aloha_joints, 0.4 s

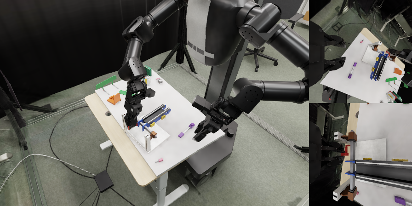R joints -62 -11 82 -58 66 -40 53, 512 -11 97, 28 5 -96, -16 99 1, 12. L joints 27 65 3 -137 30 60 -26, 299 270 174, 25 -35 -90, -82 -58 0, 38. Camera 788 645 964, -40 -59 -70, -83 56 0
[0.464, 1.131, 0.058, -2.393, 0.516, 1.044, -0.460, 0.41, -1.084, -0.189, 1.435, -1.007, 1.151, -0.691, 0.917, 0.13]

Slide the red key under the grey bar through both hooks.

[0.464, 1.131, 0.058, -2.393, 0.516, 1.044, -0.460, 0.42, -1.058, -0.235, 1.427, -1.101, 1.139, -0.669, 0.967, 0.00]
